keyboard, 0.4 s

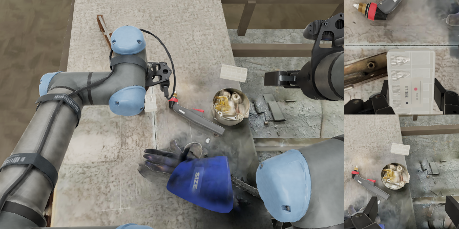R 265 517 327, 1 86 50, 100 1 -3, 88. L -97 792 415, 0 100 0, 12 0 -99, 55. Camera 944, 0 90 43, 100 -1 0

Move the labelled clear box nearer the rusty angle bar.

L> a104 f104 s45 e4 x40
